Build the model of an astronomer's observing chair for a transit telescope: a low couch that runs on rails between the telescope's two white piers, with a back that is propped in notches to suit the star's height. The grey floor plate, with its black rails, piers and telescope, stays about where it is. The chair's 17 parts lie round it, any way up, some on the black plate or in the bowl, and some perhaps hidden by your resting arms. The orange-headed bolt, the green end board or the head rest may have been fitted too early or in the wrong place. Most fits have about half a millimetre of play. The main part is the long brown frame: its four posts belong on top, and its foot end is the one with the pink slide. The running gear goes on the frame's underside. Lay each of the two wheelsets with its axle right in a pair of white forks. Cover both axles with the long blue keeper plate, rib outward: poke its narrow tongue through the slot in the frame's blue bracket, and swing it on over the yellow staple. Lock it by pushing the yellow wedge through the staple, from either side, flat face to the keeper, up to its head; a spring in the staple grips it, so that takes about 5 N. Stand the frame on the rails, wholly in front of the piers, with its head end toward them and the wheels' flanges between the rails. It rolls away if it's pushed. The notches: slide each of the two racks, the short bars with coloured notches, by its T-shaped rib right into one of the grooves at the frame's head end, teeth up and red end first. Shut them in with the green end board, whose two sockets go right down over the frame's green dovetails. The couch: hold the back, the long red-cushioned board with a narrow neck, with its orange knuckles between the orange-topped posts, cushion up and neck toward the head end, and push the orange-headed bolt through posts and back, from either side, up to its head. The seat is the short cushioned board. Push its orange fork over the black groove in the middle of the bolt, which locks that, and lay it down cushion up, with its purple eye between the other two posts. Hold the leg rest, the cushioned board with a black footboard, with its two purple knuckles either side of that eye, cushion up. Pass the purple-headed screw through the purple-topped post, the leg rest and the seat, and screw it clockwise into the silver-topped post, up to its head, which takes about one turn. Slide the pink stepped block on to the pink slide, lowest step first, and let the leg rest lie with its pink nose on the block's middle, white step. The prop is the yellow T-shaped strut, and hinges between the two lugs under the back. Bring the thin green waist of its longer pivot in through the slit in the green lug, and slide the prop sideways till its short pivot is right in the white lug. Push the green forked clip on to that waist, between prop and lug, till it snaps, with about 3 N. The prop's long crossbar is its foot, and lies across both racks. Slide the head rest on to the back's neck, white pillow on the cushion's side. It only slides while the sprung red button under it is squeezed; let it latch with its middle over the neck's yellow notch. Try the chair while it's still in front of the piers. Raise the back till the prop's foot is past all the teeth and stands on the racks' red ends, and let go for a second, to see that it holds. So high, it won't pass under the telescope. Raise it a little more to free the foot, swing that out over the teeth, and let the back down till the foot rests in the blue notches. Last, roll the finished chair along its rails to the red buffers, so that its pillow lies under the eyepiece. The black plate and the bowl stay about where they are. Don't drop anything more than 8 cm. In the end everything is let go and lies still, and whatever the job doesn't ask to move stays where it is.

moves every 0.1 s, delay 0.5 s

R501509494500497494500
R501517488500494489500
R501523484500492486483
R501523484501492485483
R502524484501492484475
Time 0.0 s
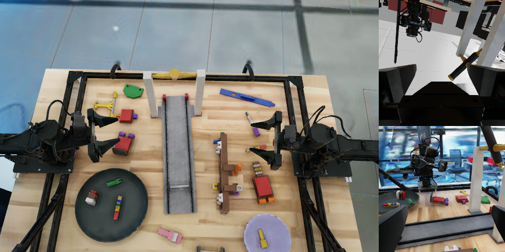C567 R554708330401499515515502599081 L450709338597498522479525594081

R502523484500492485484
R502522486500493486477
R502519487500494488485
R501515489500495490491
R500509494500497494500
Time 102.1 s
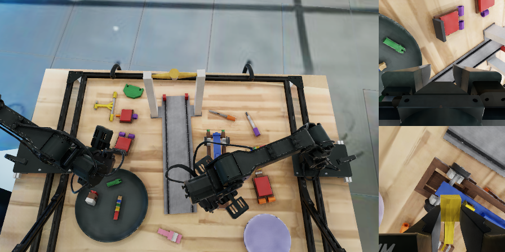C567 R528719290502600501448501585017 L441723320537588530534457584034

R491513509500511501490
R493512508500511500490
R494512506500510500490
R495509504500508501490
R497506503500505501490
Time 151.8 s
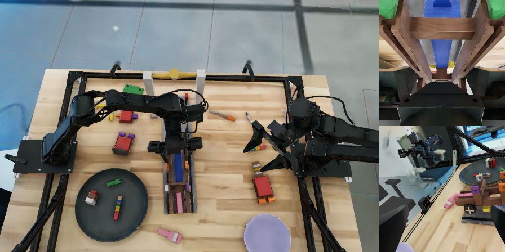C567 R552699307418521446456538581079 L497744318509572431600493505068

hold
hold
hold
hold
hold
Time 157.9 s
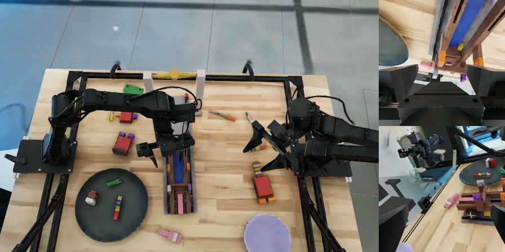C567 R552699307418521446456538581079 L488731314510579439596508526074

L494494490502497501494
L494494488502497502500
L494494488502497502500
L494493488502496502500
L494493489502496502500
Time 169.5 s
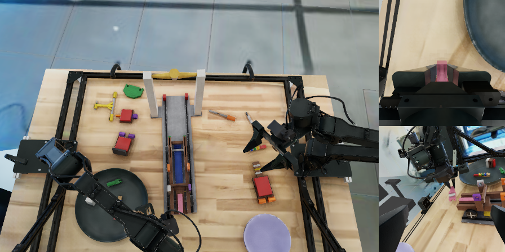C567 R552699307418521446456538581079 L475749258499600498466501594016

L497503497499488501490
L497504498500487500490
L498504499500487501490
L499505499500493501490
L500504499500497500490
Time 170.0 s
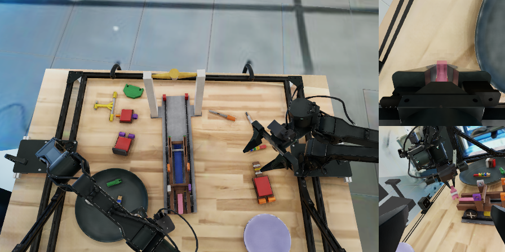C567 R552699307418521446456538581079 L473750256499600498444501583016

L499506501
L499506500500498500490
L499506500
L500504501
L499506501
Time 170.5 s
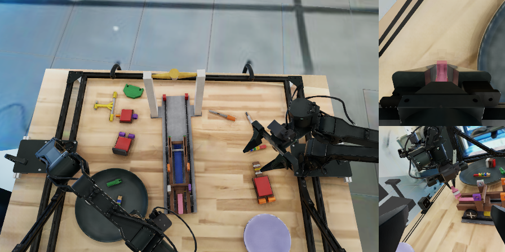C567 R552699307418521446456538581079 L473751256499600498432501573016

L500506501
L500504500
hold
hold
hold
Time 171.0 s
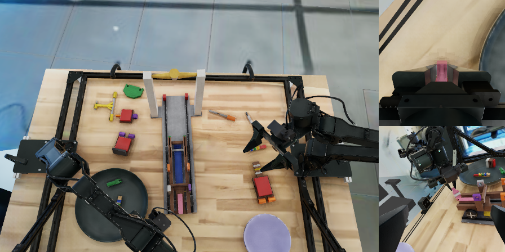C567 R552699307418521446456538581079 L472754256499600498431501572016

hold
hold
L500500500500500500514
L500500500500500500514
L500500500500500500512
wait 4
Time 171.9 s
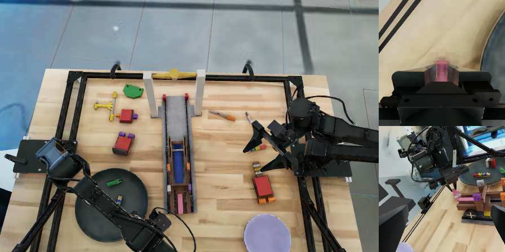C567 R552699307418521446456538581079 L472755256499600498430501572026

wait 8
L500494500
L500488501
L500484501
L500483500
L500490500
L499491501501498500500
L498488502502495500500
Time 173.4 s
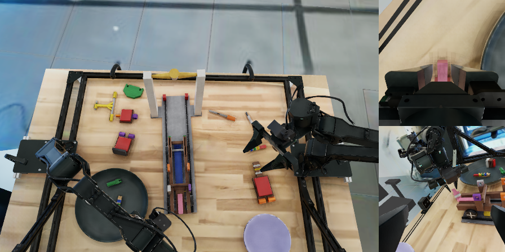C567 R552699307418521446456538581079 L472753256499600498430501572028

L498485502502494499500
L498490502501496499500
L495496504501495499500
L491498508503493499500
L489498510503491499500
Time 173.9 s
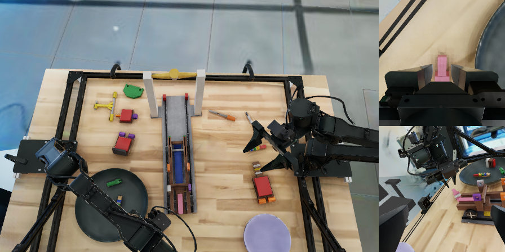C567 R552699307418521446456538581079 L472747256499600499429500570028

L489497510503491499500
L492498507502494499500
L492499506502496499500
L490500507501496499500
L489500509502494499500
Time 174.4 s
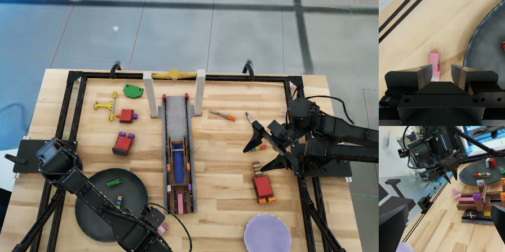C567 R552699307418521446456538581079 L469744259501600503422498562028

L489500510502494499500
L488500510502494499500
L488500509502494500500
L492499507501496500500
L492500507501496499500
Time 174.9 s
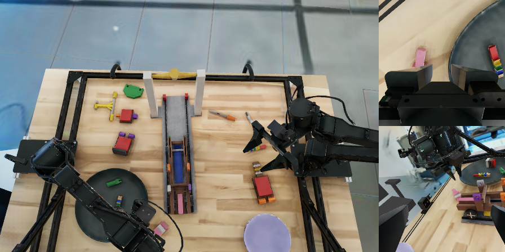C567 R552699307418521446456538581079 L464743263502600507416498554028

L490501509502495499500
L489500509502495499500
L489500509502495499500
L488500509502495499500
L488500509502494499500
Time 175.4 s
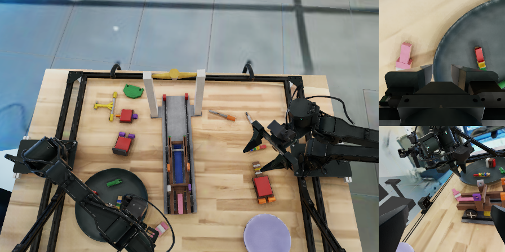C567 R552700307418521446456538581079 L459743268502599510412497547028

L489500508501495499500
L490500508502495500500
L491500507501495500500
L493501507501495499500
L492501507502496499500
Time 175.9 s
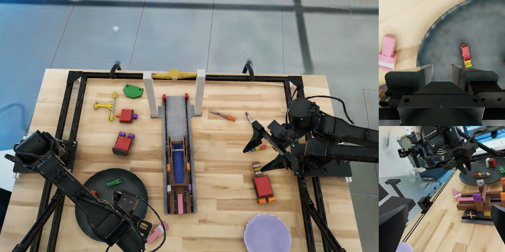C567 R552700307418521446456538581079 L453743272503599514408497538028

L493500505502496499500
L494500505501496499500
L495500505501497499500
L495500504501497500500
L495500504
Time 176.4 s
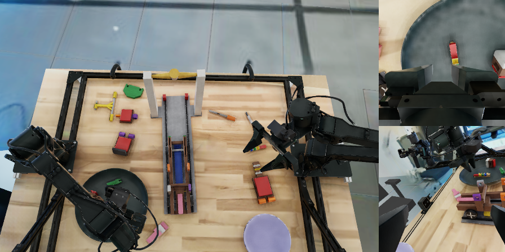C567 R552699307418521446456538581079 L449743276502598517405497531028

L496500503501498500500
L497501503501497499500
L497502502501496499500
L498502503501496499500
L497503504501496500500
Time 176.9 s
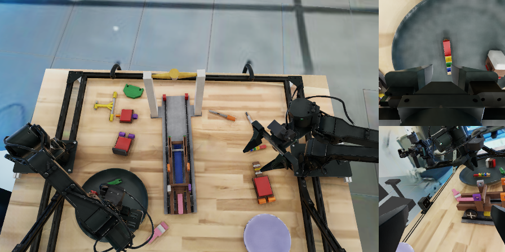C567 R552699307418521446456538581079 L446744278502598519403497525028

L498502503501496499500
L498502503501496499500
L498502503502496499500
L497503504502496500500
L497502503501496499500
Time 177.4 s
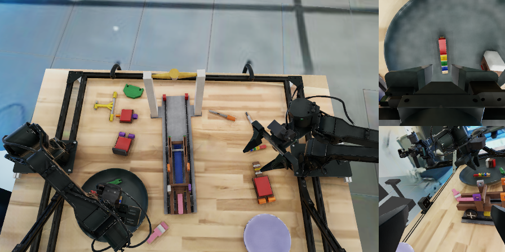C567 R552699307418521446456538581079 L444745280502598522402497520028

L498502502
hold
hold
hold
hold
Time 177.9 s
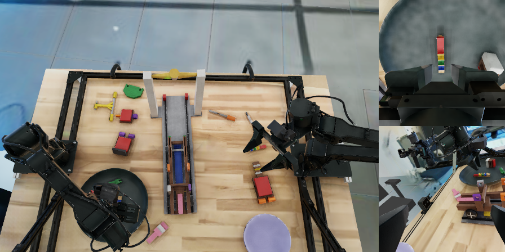C567 R552699307418521446456538581079 L443746281501597524401498513028

hold
hold
L501503501
L500506502
L500508503
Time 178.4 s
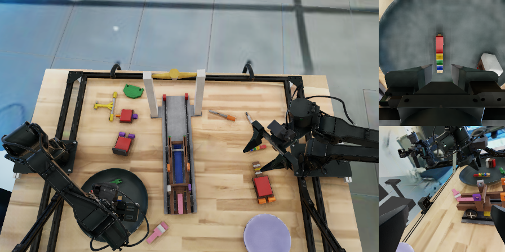C567 R552699307418521446456538581079 L443746281502597524401499512028

L500508502
L500506501
L501505501
L500505501
L500505501
L500505501
L500506502
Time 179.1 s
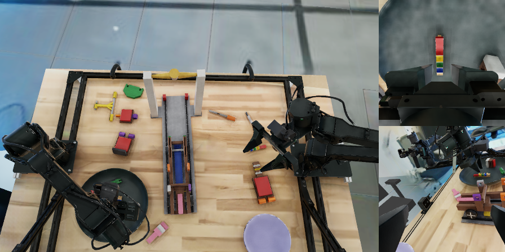C567 R552699307418521446456538581079 L443749282502597524401499512028

L500505502
L500505502
L500505502
L501505501
L500505501
